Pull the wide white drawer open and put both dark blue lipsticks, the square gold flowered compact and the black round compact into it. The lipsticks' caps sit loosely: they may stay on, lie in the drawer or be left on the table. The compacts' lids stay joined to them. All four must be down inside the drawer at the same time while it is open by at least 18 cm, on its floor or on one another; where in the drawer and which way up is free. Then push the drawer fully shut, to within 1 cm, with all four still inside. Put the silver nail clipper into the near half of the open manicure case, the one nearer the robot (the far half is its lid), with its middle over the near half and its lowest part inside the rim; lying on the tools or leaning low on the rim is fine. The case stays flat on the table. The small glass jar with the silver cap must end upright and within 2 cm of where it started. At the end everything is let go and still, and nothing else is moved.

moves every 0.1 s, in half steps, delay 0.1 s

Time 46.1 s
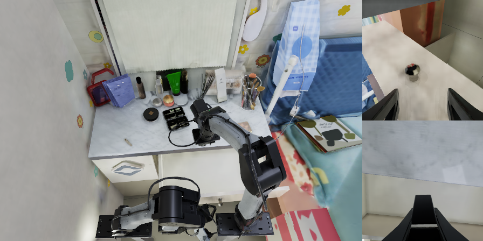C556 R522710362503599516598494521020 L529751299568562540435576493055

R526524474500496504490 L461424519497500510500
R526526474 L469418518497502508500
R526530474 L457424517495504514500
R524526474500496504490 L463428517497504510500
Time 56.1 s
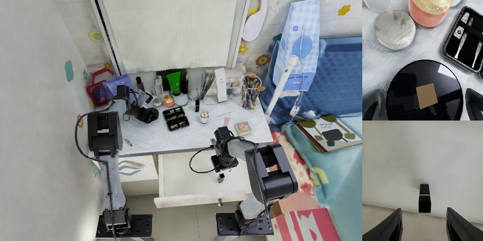C556 R542735344503600507596495529050 L459726414556575535573475436095

R469440567498490496500 L501532490492498499500
R469440567502490496500 L501534488490498499500
R469440567504490496500 L501532488490498499500
R469442567506490496500 L499532488490498499471
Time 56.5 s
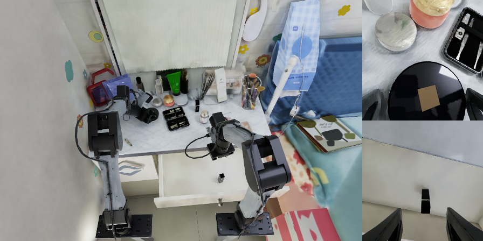C556 R538726353504600502594495533050 L459726415556574536573476435095

R469444567508490493500 L501532488490498499471
R475450560510492493500 L499500492494498500486
R478458554512492495500 L500470498498498500487
R484462549512494495500 L498442502502498500487
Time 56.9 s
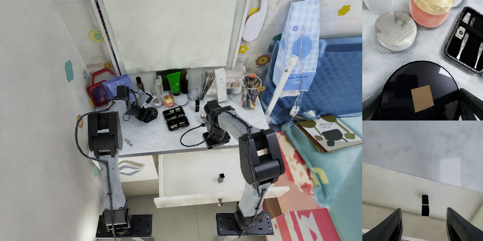C556 R534717363505600504593494536050 L459726415557574536572476435080

R487470537508494493500 L499434508
R485470537508494493500 L501406508508498501490
R483468541510494493500 L503380510510498501490
R481464546512492495500 L505352512514498501490
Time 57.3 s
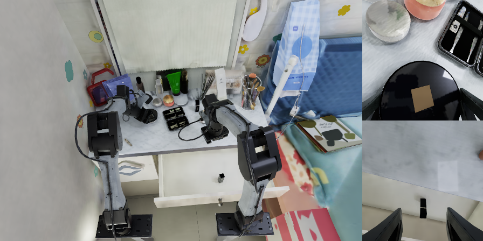C556 R532714368506600505593492537050 L459725411556577530573471438080

R485470537510494495500 L506358524522498500490
R485472537510494495500 L512362505520498502490
R483472539508494493500 L520376478512496503490
R481468546510494493500 L525378458508494503490
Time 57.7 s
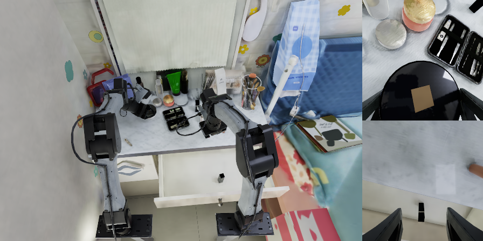C556 R531710373506599508592491538050 L458713410555578531574473438080

R485472537510494495500 L525398464508494501490
R485472537510494495505 L535410455504494502490
R485470541508494495505 L540424443500494500490
R482468550508494495500 L543424430496492502490
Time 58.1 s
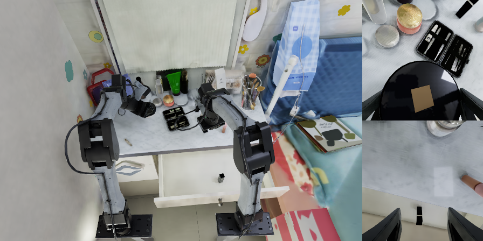C556 R529707377507599511591489539052 L459703405552579533576475440080

R485474539508494495500 L536424449502492500490
R487476539510494495500 L542432449500490502490
R487474541510494493500 L547448438492488503490
R484470547510494493500 L554456426486486503490
